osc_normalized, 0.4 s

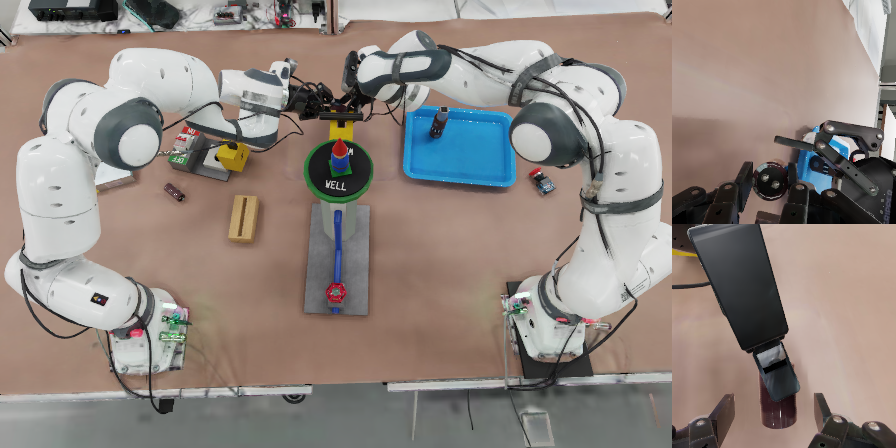R 572 -10 97, 7 56 -82, 99 -14 -1, 66. L 577 14 114, 22 -79 -57, 16 -55 82, 29. Camera -194 11 1120, 37 1 -93, -3 -100 -2

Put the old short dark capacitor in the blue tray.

[-0.002, -0.001, 0.001, 0.000, 0.000, 0.000, -0.49, 0.000, 0.000, 0.000, 0.000, 0.000, 0.000, 1.00]
